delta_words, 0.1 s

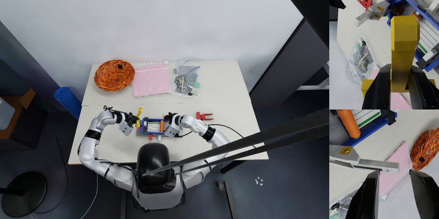R 1 820 402, -53 73 43, -74 -65 19, 29. L -156 811 393, 70 67 23, -55 72 -42, 14. Camera 1046, -1 87 49, 100 2 0

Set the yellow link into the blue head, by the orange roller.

R left 28 up 33 near 10 tipaway 4 ccw 7 tipleft 4 close 1 L right 4 near 4 tipaway 7 cw 3 tipleft 3 close 14
